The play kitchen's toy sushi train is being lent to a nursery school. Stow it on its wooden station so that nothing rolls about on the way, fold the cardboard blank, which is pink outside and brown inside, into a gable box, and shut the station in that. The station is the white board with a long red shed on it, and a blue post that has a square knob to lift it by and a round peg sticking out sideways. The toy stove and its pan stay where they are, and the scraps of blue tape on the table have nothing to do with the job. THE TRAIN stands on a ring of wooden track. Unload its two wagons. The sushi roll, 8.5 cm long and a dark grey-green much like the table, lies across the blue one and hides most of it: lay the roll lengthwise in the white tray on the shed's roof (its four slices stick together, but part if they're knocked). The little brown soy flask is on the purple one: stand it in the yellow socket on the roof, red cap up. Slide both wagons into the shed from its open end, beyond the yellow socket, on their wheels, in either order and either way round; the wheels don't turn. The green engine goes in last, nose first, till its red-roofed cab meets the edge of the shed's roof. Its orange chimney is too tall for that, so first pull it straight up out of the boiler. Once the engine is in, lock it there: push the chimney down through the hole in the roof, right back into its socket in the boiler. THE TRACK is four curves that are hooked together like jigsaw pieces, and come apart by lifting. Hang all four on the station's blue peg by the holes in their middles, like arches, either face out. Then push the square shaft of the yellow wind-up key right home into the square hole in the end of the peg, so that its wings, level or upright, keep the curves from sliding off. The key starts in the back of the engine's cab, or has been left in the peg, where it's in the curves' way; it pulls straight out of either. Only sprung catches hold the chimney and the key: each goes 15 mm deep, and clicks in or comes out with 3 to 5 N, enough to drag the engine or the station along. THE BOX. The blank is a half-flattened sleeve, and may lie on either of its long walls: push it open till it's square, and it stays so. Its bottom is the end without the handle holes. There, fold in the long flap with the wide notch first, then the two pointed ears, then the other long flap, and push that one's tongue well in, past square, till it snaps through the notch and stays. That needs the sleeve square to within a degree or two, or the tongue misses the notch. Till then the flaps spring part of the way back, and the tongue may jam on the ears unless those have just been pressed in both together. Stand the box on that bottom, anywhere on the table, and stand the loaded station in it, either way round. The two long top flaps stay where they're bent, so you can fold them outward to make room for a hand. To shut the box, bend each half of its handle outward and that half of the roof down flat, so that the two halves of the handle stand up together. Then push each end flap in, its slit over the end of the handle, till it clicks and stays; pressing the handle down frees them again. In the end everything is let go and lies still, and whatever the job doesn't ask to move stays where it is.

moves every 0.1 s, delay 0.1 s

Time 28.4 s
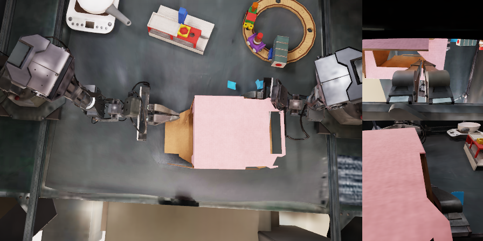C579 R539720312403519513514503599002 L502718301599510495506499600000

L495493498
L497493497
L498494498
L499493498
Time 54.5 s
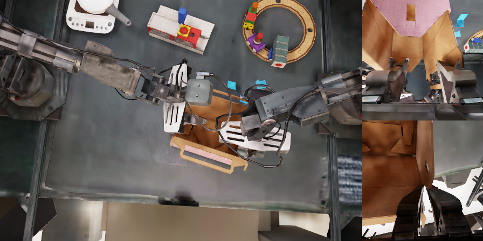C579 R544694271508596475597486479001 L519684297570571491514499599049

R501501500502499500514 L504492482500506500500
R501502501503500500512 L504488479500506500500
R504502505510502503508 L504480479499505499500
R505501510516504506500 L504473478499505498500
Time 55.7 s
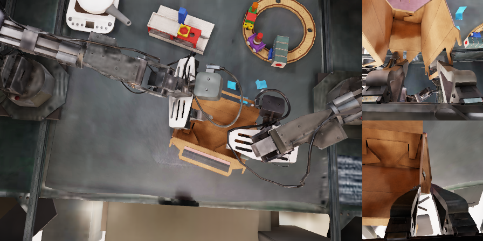C579 R546695273501600501597500475008 L522677298568573490516499599049

R497498506 L498492478500505498500
R497499506500503501500 L497492478499505498500
R496498506 L498491477499505497500
R497499506 L498492478499505498500
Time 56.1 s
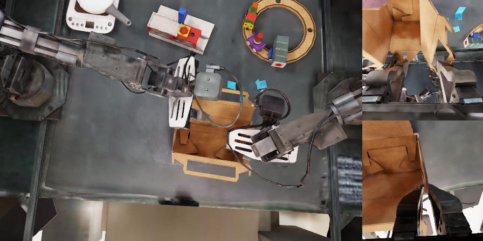C579 R546695273501600501597499475002 L522677298568573490516499599049

R498498505 L502491487500505497500
R498499505 L506491498500504497500
R498499505 L507496510
R499499504 L505501517499500499500
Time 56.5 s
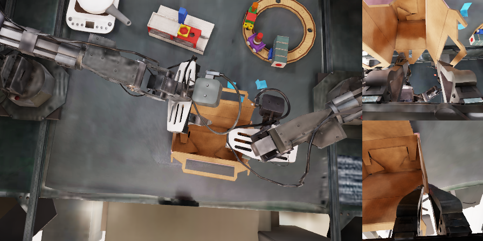C579 R546695274500600501596500474002 L522676296568572487521498598049

R500499502 L505505518
L504508516
L503507510
L503508508
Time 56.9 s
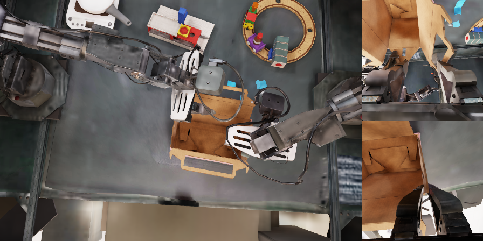C579 R545695275500600501596500472002 L524676302569571487521498598049

L503508507
L503510508
L502509507
L501509506
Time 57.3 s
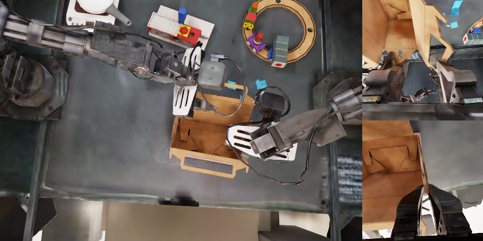C579 R545695275500600501596500472002 L525678304569571486521498598049

L501510506
L501510507
L501509505
L500507503
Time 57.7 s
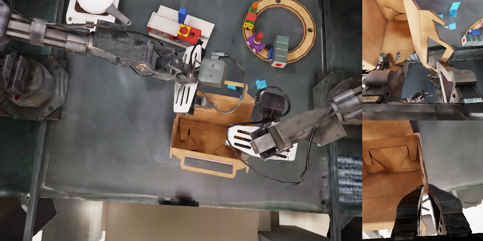C579 R545695275500600501596500472002 L525680306569571486521498598049

L500505502
L500504501
L500504500
L500505500
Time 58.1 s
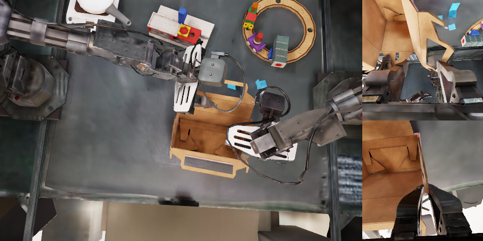C579 R545695275500600501596500472002 L525680306569571486521498598049

L500502500
hold
hold
hold
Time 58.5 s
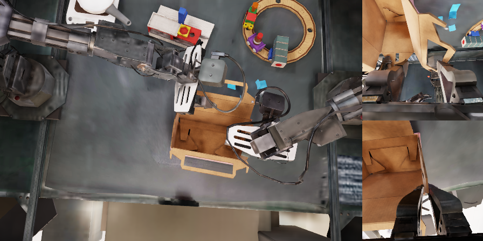C579 R545695275500600501596500472002 L525681306569571486521499598049

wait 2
R501497501500500500527 L500487494500500499500
R503493501500500499527 L499472489
R503494501500500499518 L500471488
R501482500 L498470475500502497500
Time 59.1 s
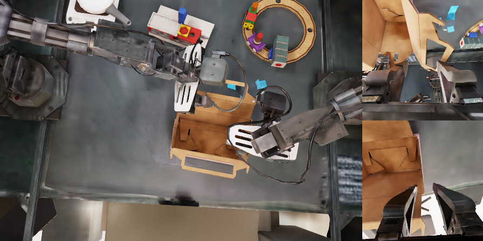C579 R546694275501600501596500472026 L525679306568572488519499598049

R500470500 L496473466500501496500
R498462500500499501500 L485471464500502497500
R497461500 L475469468500502498500
R497471500 L478473480
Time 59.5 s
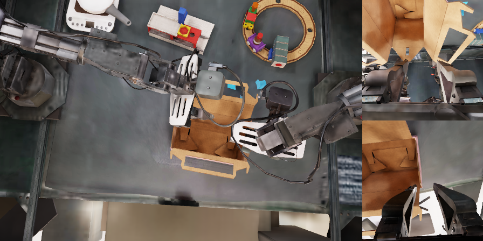C579 R547685276502600502596499472027 L522674297568572487520499598049

R497470515500498502500 L476474486
R497468531501498503500 L474471490
R497473542501499504506 L481476492
R499482545501499503506 L491484493499501498500
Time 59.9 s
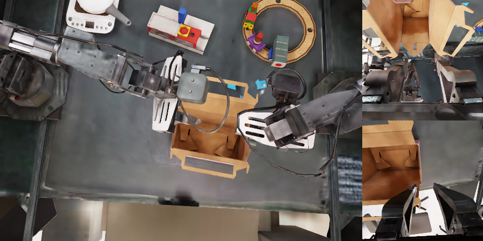C579 R548676281500600503597501476029 L514666294569572487520498598049

R502489545502498502500 L498492496
R503496533 L499493497
R504500533502499500500 L499495497
R505502537502498500500 L500498500
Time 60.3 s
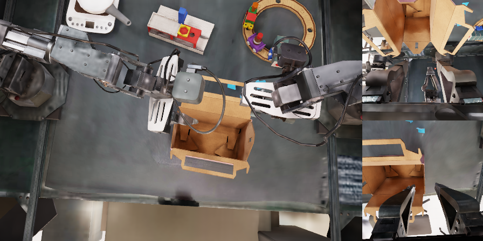C579 R549671294497600505598504479033 L513664293569571487520499598049

R505502544502498501500 L501500501500500499500
R503501532
R503501532502499500506
R504502536502498500506
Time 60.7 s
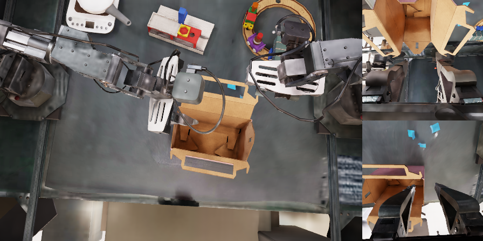C579 R552671306496600506598505483034 L513665293569571486520499598049

R505502544502498500500
R504502533 L500497499
R504503533502499500500
R505503536503497500500
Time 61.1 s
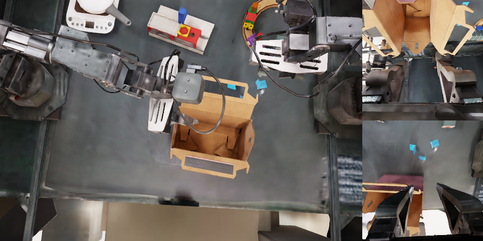C579 R554671317495600508599506487038 L513665293569571487520499598049

R506503544503498500500
R504502533
R502502533502499499507
R500503536502497499507
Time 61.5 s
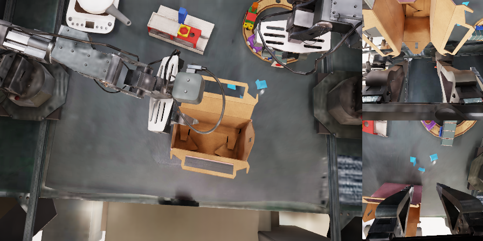C579 R556671329494599511599507491040 L513665293569571487520499598049

R500502545503498500500
R499502536
R501509533502499499500
R502516534502497499500
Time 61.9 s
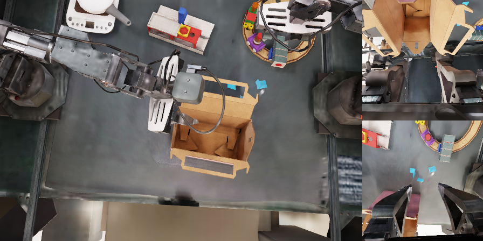C579 R558671340494599514600507495045 L513665293569571487520499598049

R506522539503497498500
R506519530502498497500
R504525522502498497500
R502535518502496497500
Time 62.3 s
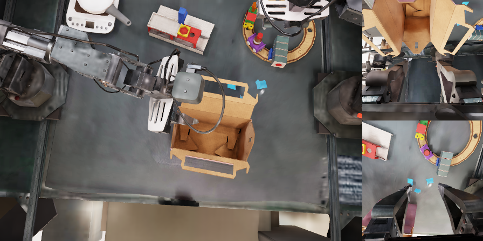C579 R560677350494598517600506500045 L513665293569571487520499598049

R502542519502496497500
R502530514501498498500
R502531512501498498500
R502535512502497498500
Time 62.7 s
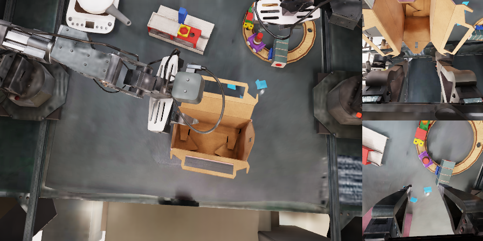C579 R560687354495598519600504505045 L513665293569571487520499598049

R502536512502498497500
R503532511501498498500
R503521508
R502519506
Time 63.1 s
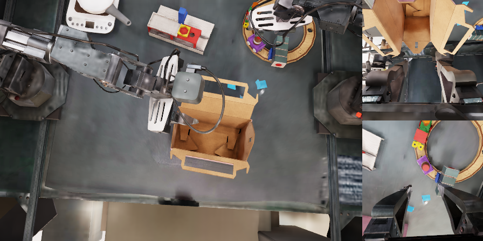C579 R560697357496598521600502509045 L513665293569571487520499598049

R501518505500500498500
R501518505
R501516504
R501514504
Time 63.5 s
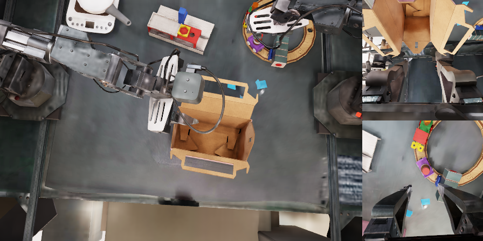C579 R560702358496598521599501510045 L513665293569571487520499598049

R501513504500500499500
R501513504
R501513504
R501511503
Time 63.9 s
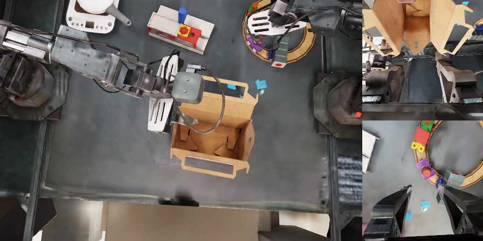C579 R560705358496598521599501511045 L513665293569571487520499598049

R502508503
R502505503
R502505503
R502505503
R502504503
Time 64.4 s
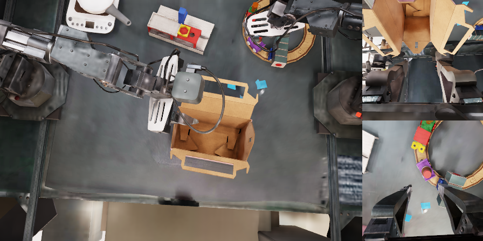C579 R560706358496598521599501511045 L513665293569571487520499598049

R502504503
R502502502
hold
hold
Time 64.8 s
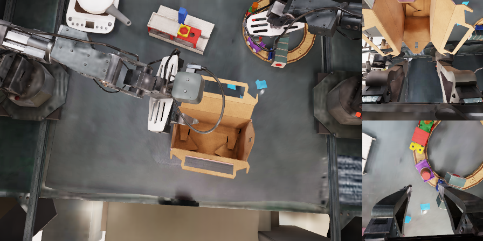C579 R560707359497598521599500510045 L513665293569571487520499598049

hold
R498512505500502500500
R497524509501503501500
R497529509
R499527507
R501519503499500499500
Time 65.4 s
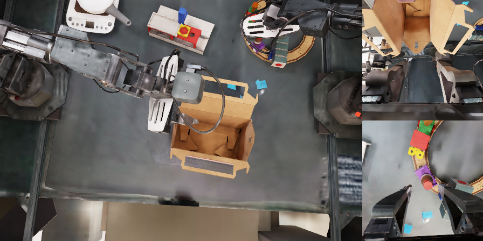C579 R560715361497598522600501508045 L513665293569571487520499598049

R503512500
R502505499
hold
hold
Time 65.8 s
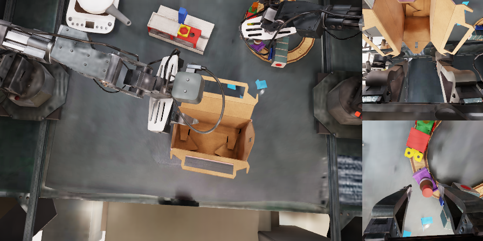C579 R560719362498598521600500507045 L513665293569571487520499598049

hold
R500500499500500499470
R500500499500500499470
R500499500500500500482
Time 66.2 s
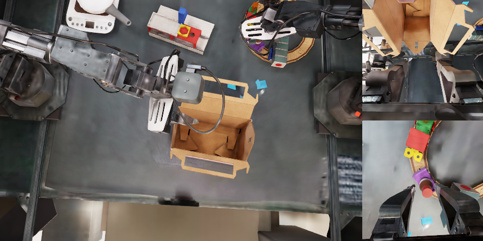C579 R560719362499598521600500507027 L513665293569571487520499598049

R499499499500499500493
R499499499500500500493
R499499499500500500493
R498488500
R497477501500500501490
R495462501501499502490
